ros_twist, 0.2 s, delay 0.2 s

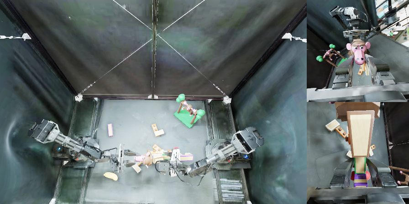R -45 -74 171, 46 54 -71, 86 -8 50, 31. L -69 77 232, -3 -99 -11, -86 9 -51, 29. Camera -223 8 1241, 45 -1 -89, 1 -100 2

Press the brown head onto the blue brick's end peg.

right_twist: {linear: {x: 0.000, y: 0.000, z: 0.000}, angular: {x: 0.00, y: 0.00, z: 0.00}}
right_gripper: {position: 0.000}
left_twist: {linear: {x: 0.012, y: 0.015, z: 0.002}, angular: {x: 0.00, y: 0.00, z: 0.00}}
left_gripper: {position: 0.000}
